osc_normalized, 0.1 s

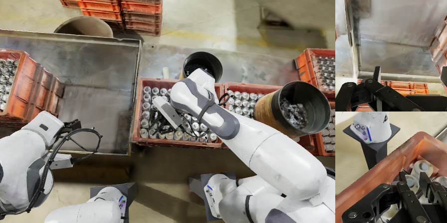R 307 40 243, -45 63 -64, 82 58 0, 26. L 349 361 360, 48 1 -88, 1 100 2, 88. Camera 169 27 1027, 27 -8 -96, -10 -99 5

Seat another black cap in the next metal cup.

[0.000, 0.000, 0.000, 0.000, 0.000, 0.000, 0.41, 0.000, 0.000, 0.000, 0.000, 0.000, 0.000, -1.00]
